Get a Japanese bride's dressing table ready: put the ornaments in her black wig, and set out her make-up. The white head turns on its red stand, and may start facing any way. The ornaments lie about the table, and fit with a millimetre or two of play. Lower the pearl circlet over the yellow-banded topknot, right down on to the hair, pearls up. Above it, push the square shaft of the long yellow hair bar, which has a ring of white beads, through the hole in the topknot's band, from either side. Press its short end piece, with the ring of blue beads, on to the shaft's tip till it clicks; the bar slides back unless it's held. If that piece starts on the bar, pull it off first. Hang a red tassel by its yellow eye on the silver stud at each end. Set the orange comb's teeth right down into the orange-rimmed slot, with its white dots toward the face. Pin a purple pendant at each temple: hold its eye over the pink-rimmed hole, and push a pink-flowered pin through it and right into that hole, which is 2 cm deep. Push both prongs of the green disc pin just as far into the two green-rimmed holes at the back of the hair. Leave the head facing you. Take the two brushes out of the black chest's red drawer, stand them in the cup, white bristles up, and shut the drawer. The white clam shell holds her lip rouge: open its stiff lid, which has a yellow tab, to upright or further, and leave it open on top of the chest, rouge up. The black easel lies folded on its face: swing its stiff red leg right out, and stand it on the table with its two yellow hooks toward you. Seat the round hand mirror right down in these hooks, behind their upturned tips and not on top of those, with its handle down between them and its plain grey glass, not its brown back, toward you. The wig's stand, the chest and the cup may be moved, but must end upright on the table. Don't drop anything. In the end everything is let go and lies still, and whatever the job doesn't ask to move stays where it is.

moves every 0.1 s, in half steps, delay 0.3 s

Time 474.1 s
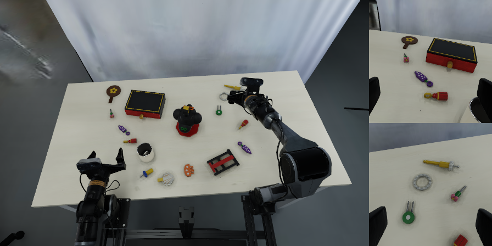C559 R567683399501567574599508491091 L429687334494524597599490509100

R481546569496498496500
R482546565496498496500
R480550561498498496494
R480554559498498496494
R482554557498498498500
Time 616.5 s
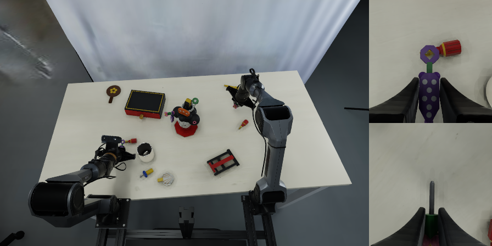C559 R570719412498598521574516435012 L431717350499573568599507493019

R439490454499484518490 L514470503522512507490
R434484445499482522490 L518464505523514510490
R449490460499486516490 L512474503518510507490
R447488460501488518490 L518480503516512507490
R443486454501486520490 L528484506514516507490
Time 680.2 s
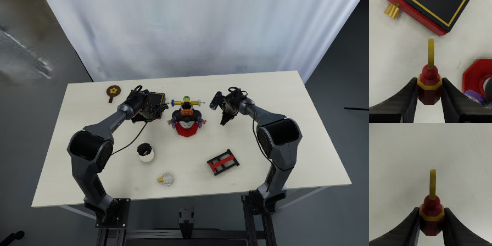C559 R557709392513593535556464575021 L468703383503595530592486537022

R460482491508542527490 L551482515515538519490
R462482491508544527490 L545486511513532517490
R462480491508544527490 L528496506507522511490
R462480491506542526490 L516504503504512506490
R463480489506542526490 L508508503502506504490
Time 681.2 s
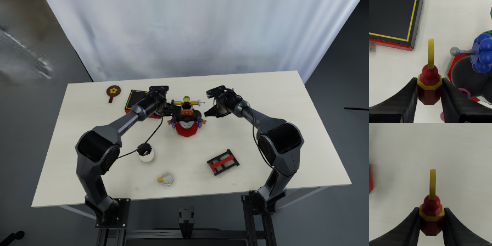C559 R545702389505592539596485524021 L480697386499590543600499503022

R478490495503518514490 L504500502
R478490495503518514490 L504498502
R478490495503518514490
R480490495503516512490
R486492497503510508490
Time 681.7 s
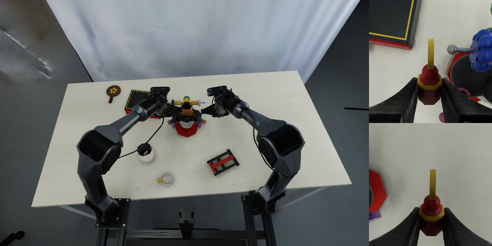C559 R542700387503592540599493509021 L480698386499591542600500502022

R490496499502504504490
R490498499
R492500499
R492500501
R494500502
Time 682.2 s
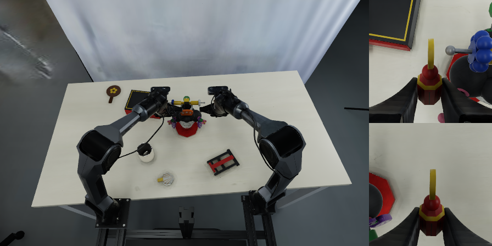C559 R540699387501591540600499500021 L481698386500590543600500501022

R494500502
hold
hold
hold
hold
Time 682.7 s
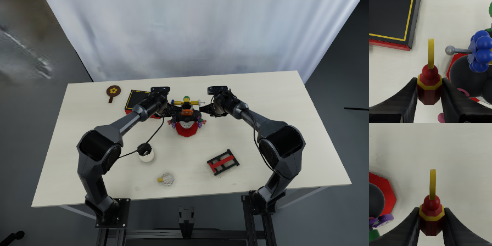C559 R539698386501591541600499500021 L481698386500590543600500501022

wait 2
L502502504500504494490
L504506506501506490490
L508510507499508488490
L508514503497508486490
L504512500497504490490
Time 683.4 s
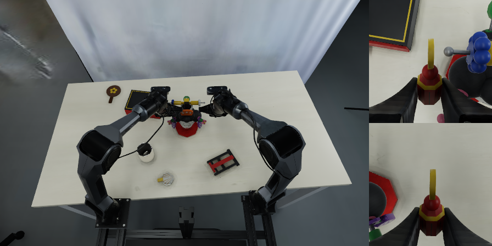C559 R539698386501591541600499500021 L481698387501590544600499500022

L500512496496502496490
L496510496
L494510496
L494510496
L494510496
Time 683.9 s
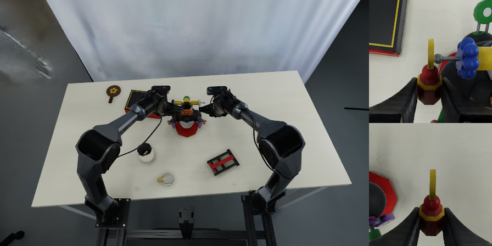C559 R539699386501591541600499500021 L483698388509589544600492495022

L494510496
L496508496
L498504498
hold
hold
hold
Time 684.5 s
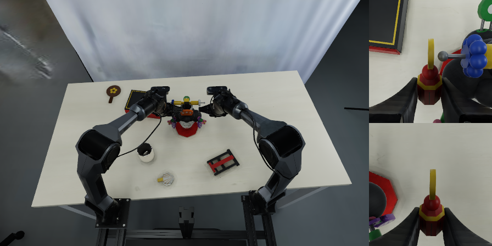C559 R539699386500591541600499500021 L482699388509590543600492496022

L506500498
L510500497
L514498497
L518498497
L520496497
L522492499
L518490501
L516490499
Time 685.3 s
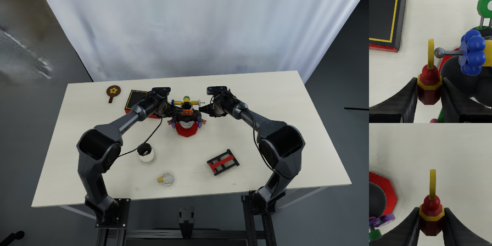C559 R539699386500591541600499500021 L484700387509590542600492496022

L510492499
L506492500
L504492502
L502492502
L502492502
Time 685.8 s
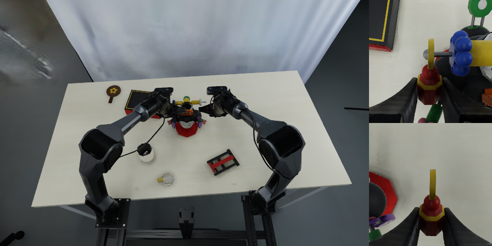C559 R539699386500591541600499500021 L486700387509590542600491496022

L502492500
L502494500
L502496500
hold
hold
hold
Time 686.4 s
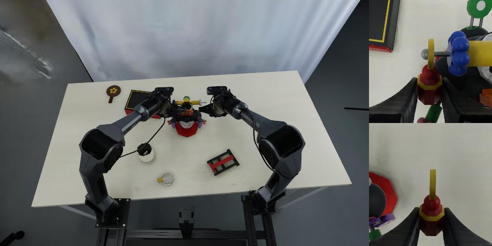C559 R539699386500591541600499500021 L487699387509590542600492496022

hold
L494500502
L488502501
L484502503
L480502501
L476502500
L480502499
L488498499
L496496500
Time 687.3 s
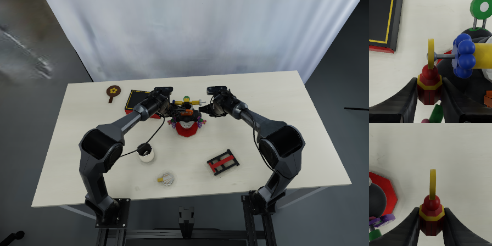C559 R539699386500591541600499500021 L485699387508590542600493496022

L498496500
L500496500
L500496500
hold
hold
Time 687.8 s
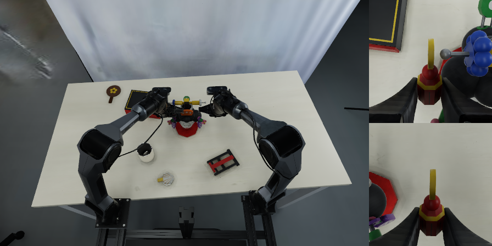C559 R539699386500591541600499500021 L483700387508590542600494496022

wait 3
L504500500
L508500499
L514498499
L518498499
L516498499
L518498499
L518500501500498500490
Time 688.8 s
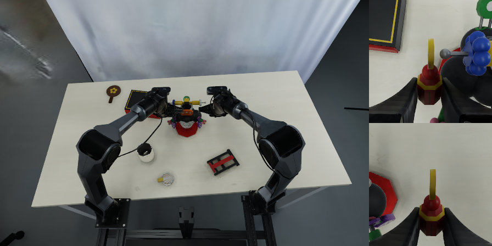C559 R539699386500591541600499500021 L484699387509590543600492496022

L516500501
L512502501
L512504501
L510504501
L506506500
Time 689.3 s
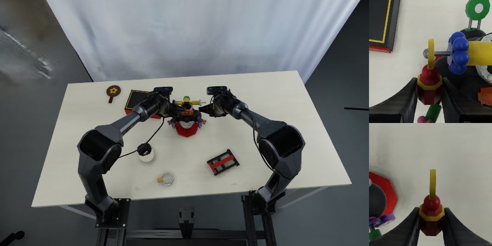C559 R539699386500591541600499500021 L487698387510589543599490497022

L502506500
L502506500
L502506500
L500506500
L500504500
hold
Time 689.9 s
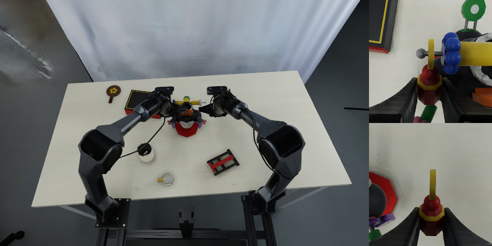C559 R539699386500591541600499500021 L488698387510589544599490497022

hold
hold
hold
hold
L500504500
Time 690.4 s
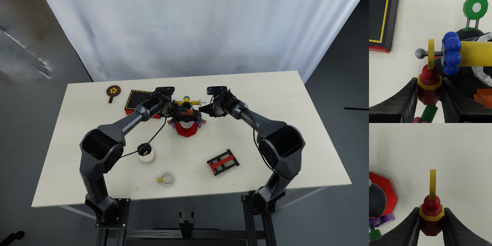C559 R539699386500591541600499500021 L488699387509590543600492497022

L500506500
L502508500
L502508502
L502506502502500498508
L500504502
L500502502502500498514
hold
L500504500502500500496
L500502500502500500491
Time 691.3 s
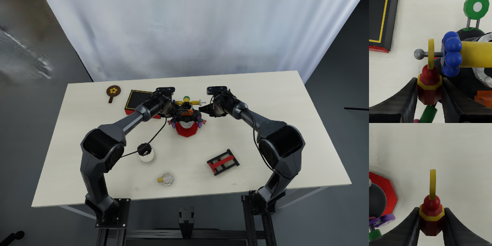C559 R539699386500591541600499500021 L488699387509590543600492497027

hold
L506500498
L506498498
L506498498
L506496496500500498506
